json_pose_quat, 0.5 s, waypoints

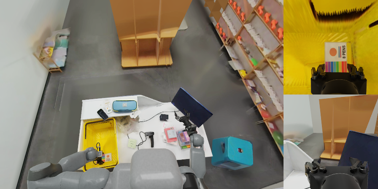R 528 -336 282, 92 25 -29, 26 -97 -2, 89. L 164 367 48, -1 -14 -99, -99 -15 3, 70. Camera 50 -5 1488, 47 0 -88, -2 -100 -2
{"right": {"position": [0.528, -0.336, 0.282], "rotation": [0.086, -0.796, -0.099, -0.590], "gripper": 0.089}, "left": {"position": [0.164, 0.367, 0.048], "rotation": [0.056, 0.758, -0.649, 0.044], "gripper": 0.070}}

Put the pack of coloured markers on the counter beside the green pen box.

{"left": {"position": [0.169, 0.365, 0.086], "rotation": [0.054, 0.757, -0.649, 0.048], "gripper": 0.029}}
